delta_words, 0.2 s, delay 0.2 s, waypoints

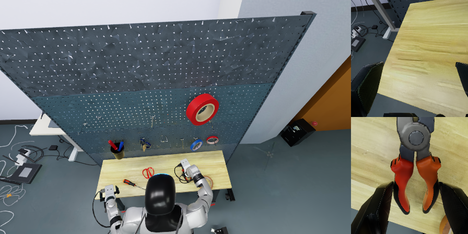R 62 1123 397, -13 95 28, 90 0 43, 51. L -466 1110 291, -47 48 74, 88 31 35, 82. Camera 1198, -1 77 63, 100 1 0

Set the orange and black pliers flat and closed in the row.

R right 7 up 5 away 6 cw 12 tipleft 1 close 42 L right 0
